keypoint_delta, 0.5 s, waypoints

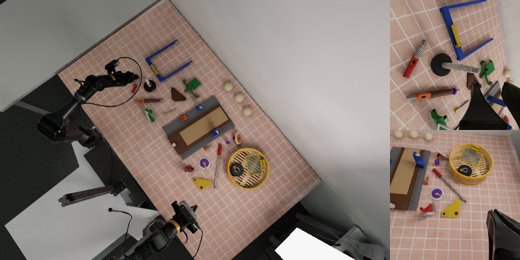R -1 1086 -171, 57 73 38, 62 -7 -78, 0. L -303 1197 438, 54 76 37, 78 -62 11, 32. Camera 1400, 0 99 14, 100 0 0

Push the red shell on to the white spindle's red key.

R500500500 L488559534487494530521501469
